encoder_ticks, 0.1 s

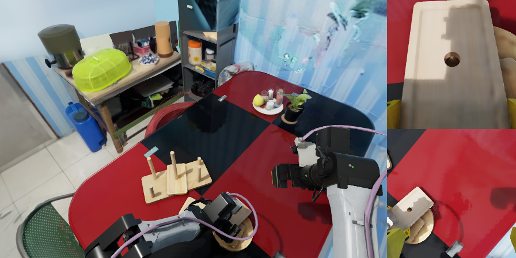R joints -13 77 97 -83 -7 -11, 273 -275 299, 46 2 -89, -1 -100 -2, 94. L joints -53 96 52 -14 -1 -6, 238 -83 50, 33 -42 -85, -74 -68 5, 85. Camera -49 4 852, 69 4 -72, 2 -100 -3
1898,2922,3148,1099,1969,1924,94,1445,3144,2645,1887,2040,1977,85

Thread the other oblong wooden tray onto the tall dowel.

1898,2922,3148,1099,1969,1924,94,1435,3074,2599,1940,2007,1981,43
